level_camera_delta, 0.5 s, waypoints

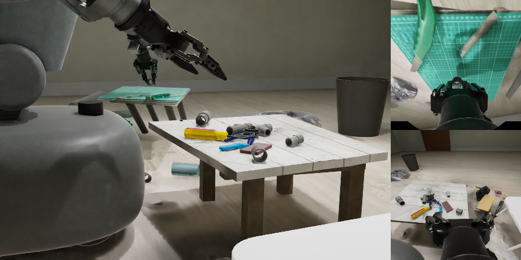R 26 70 870, 69 59 41, 49 3 -87, 97. L -176 185 1927, 14 80 58, -97 0 25, 27. Camera 459, 0 19 98, 100 0 0

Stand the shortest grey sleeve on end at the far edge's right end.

L554471412490496494493
